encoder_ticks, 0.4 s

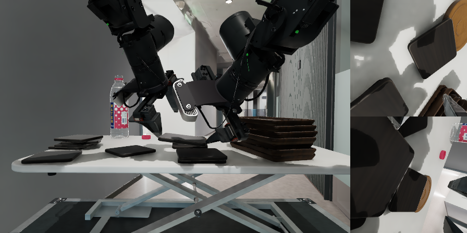R joints 27 105 58 12 -2 -93, 441 -64 78, 69 42 -58, 50 30 81, 88. L joints -33 121 97 -29 -4 -94, 467 12 80, 52 -27 -81, 72 -37 58, 88. Camera -34 -10 107, 100 1 -4, 1 -100 0
2359,3240,2711,2188,2022,994,88,1671,3422,3150,1716,1999,976,88

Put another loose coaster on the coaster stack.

2296,3210,2644,2244,1929,949,88,1617,3483,3224,1694,1986,927,88
